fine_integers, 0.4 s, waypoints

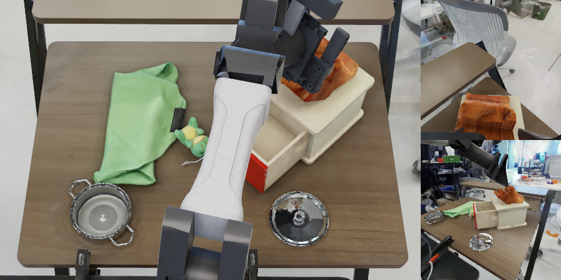R 628 -189 201, 63 -59 -50, -68 -74 1, 74. Camera -16 -63 1056, 50 2 -87, 4 -100 0
62816,-18857,20128,22780,-8803,13015,7400

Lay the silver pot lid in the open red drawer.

57747,-17039,27128,22691,-8949,13073,6538
